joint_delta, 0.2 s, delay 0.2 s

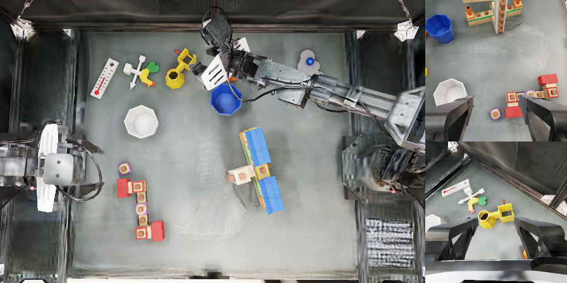R joints -27 17 9 -14 14 34, 274 37 147, 40 64 -65, 71 -67 -22, 55. L joints -3 -48 39 1 63 -4, -5 237 272, -1 -58 -81, -100 1 1, 54. Camera -8 10 864, 10 -1 -100, 1 -100 1

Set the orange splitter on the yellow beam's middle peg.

R465551428497752552501 L500503500500500500501
